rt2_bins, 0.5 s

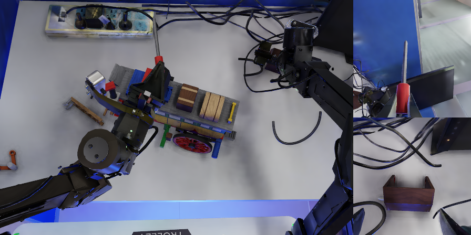R 481 -341 80, 63 -22 -74, -35 -94 -2, 86. L 308 -1 320, 90 -41 15, -23 -14 96, 14. Camera -4 10 856, 38 -7 -92, -4 -100 6

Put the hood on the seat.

0 128 128 128 129 128 128 3 128 128 128 128 128 128 255
